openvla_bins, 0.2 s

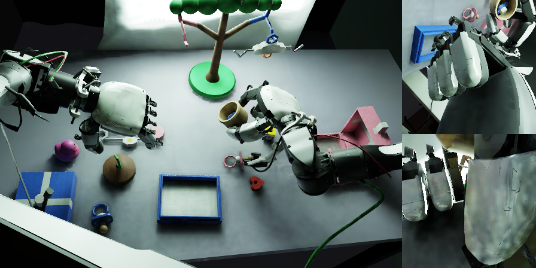R 82 -36 781, -76 8 64, -30 84 -45, 54, tips 13 111 79, 13 31 85, 21 74 13, 40 72 5, 56 71 -7. L -156 20 711, -1 79 62, 100 -4 7, 86, tips 20 -125 81, 23 -14 84, 20 -73 15, 36 -72 4, 53 -71 -8. Camera 702, 11 -55 -83

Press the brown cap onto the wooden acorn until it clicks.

128 128 128 128 128 128 20 128 128 128 128 128 128 128 128 128 128 128 128 128 128 128 122 133 130 132 127 136 247 128 128 128 128 128 128 128 128 128 128 128 128 128 128 128
